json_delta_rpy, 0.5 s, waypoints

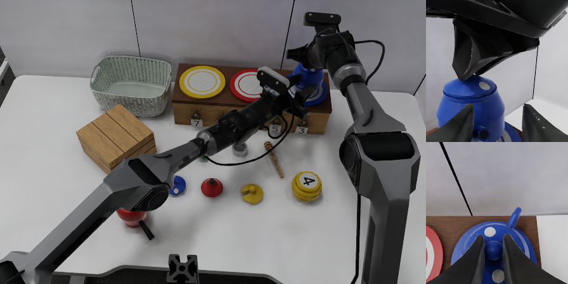R 594 -231 209, 70 2 -71, 1 -100 -1, 14. L 538 -214 175, 70 -72 1, -72 -70 0, 38. Camera -205 -59 891, 61 5 -79, 9 -100 0

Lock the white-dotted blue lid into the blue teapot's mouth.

{"right": {"position": {"x": 0.3, "y": 0.6, "z": 2.0}, "rotation": {"roll": -0.4, "pitch": 0.0, "yaw": -0.2}, "grip": 0.00}, "left": {"position": {"x": -3.0, "y": -3.6, "z": -5.7}, "rotation": {"roll": 0.5, "pitch": 0.5, "yaw": -0.3}, "grip": 0.36}}
